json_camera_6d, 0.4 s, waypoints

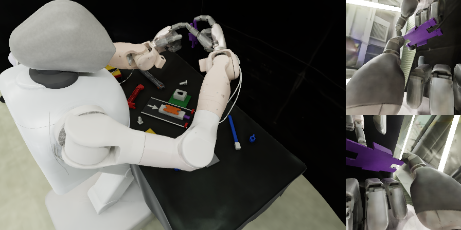R 74 -341 873, -83 -49 26, -55 68 -49, 37, tips -48 -74 200, -45 -121 199, -22 -78 97, -3 -80 91, 16 -85 80. L 46 -324 930, 75 16 -64, 55 -69 48, 55, tips -50 66 198, -48 131 199, -25 78 97, -3 80 93, 15 86 83. Camera 950, -1 -61 -79
{"right": {"position": [0.074, -0.341, 0.873], "rotation": [-0.068, 0.547, 0.835, -0.551, 0.677, -0.488], "gripper": 0.037, "thumb": [-0.048, -0.074, 0.200], "index": [-0.045, -0.121, 0.199], "middle": [-0.022, -0.078, 0.097], "ring": [-0.003, -0.080, 0.091], "little": [0.016, -0.085, 0.080]}, "left": {"position": [0.046, -0.324, 0.930], "rotation": [0.361, 0.709, 0.606, 0.550, -0.686, 0.476], "gripper": 0.055, "thumb": [-0.050, 0.066, 0.198], "index": [-0.048, 0.131, 0.199], "middle": [-0.025, 0.078, 0.097], "ring": [-0.003, 0.080, 0.093], "little": [0.015, 0.086, 0.083]}}

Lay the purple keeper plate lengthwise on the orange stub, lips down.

{"right": {"position": [0.065, -0.266, 0.917], "rotation": [0.226, 0.741, 0.632, -0.536, 0.636, -0.554], "gripper": 0.020, "thumb": [-0.048, -0.074, 0.200], "index": [-0.045, -0.121, 0.199], "middle": [-0.022, -0.078, 0.097], "ring": [-0.003, -0.080, 0.091], "little": [0.016, -0.085, 0.080]}, "left": {"position": [0.046, -0.324, 0.930], "rotation": [0.360, 0.709, 0.606, 0.552, -0.686, 0.474], "gripper": 0.057, "thumb": [-0.050, 0.066, 0.198], "index": [-0.048, 0.131, 0.199], "middle": [-0.025, 0.078, 0.097], "ring": [-0.003, 0.080, 0.093], "little": [0.015, 0.086, 0.083]}}
